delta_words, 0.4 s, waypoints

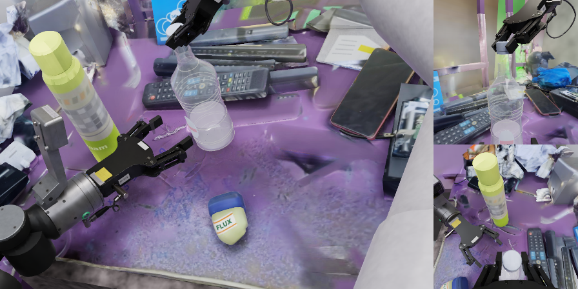R -150 504 570, -72 69 4, 13 7 99, 28. L -196 648 510, 73 12 67, 68 -10 -73, 70. Camera 731, -15 79 59, 98 19 0

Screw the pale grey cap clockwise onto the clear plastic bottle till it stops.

R right 0 tipaway 0 close 28 L right 53 down 6 away 47 tipaway 0 open 1
